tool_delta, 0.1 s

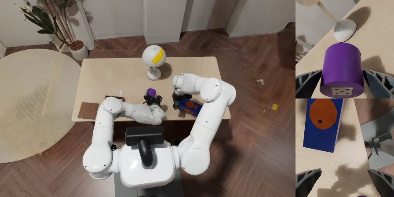R 197 1116 564, 0 100 0, -27 0 -96, 83. L 17 1167 649, -11 49 86, 75 62 -25, 63. Camera 1251, 0 88 47, 100 0 0

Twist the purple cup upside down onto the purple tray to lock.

R500500500500500500501 L496495492496501520488
